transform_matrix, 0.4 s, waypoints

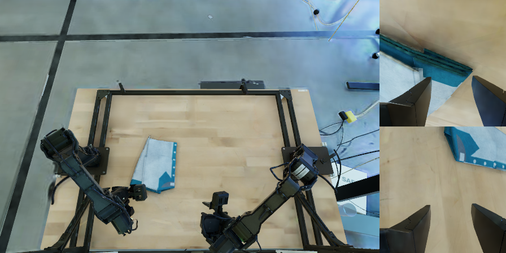R -213 -32 96, 48 55 -68, 86 -14 49, 38. L -125 275 48, 47 -18 -87, -5 97 -23, 38. Camera -298 38 1049, 41 -1 -91, -1 -100 1
right matrix: -0.178 0.858 0.481 -0.213 0.823 -0.138 0.551 -0.032 0.539 0.495 -0.682 0.096; gripper: 0.038
left matrix: -0.884 -0.050 0.465 -0.125 -0.152 0.971 -0.185 0.275 -0.442 -0.234 -0.866 0.048; gripper: 0.038

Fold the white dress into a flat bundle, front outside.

right matrix: -0.181 0.857 0.483 -0.213 0.821 -0.139 0.553 -0.032 0.541 0.497 -0.678 0.096
left matrix: -0.741 -0.623 0.249 -0.101 -0.657 0.750 -0.075 0.292 -0.140 -0.219 -0.966 0.044
